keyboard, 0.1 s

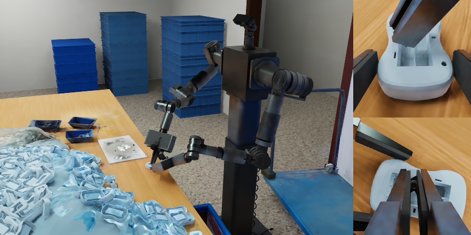R -121 829 1607, -31 82 -49, -84 0 54, 4. L -104 846 1591, -59 51 63, 73 0 68, 51. Camera 867, 0 34 94, 100 0 0

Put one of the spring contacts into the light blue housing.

R> z15 L> x15
